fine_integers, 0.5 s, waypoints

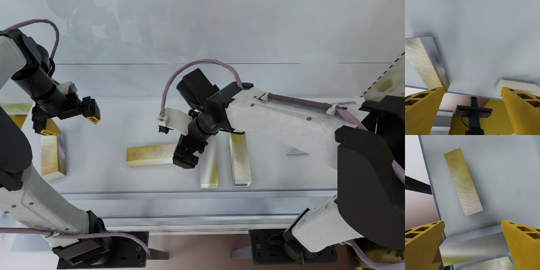R 250 37 92, 9 45 -89, 97 -25 -3, 93. L 303 338 109, -6 -8 -99, 30 -95 6, 93. Camera -28 -2 620, 50 -2 -87, -2 -100 1
25038,3678,9193,-22084,-17014,-5043,9270,30297,33793,10891,30367,4611,-1137,9349

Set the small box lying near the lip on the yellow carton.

25045,10386,8874,-19407,-19180,-5004,9400,30362,41903,9189,30225,5169,-3358,9400
